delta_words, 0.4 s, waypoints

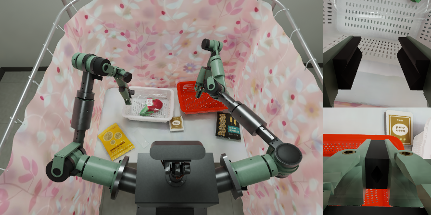R 209 1083 712, -26 88 -41, -96 -29 -1, 0. L -250 1156 728, 6 100 6, 7 6 -100, 37. Camera 1303, -2 87 50, 100 3 0

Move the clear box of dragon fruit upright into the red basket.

R left 76 down 1 away 41 tipaway 14 ccw 21 tipleft 7 L open 1
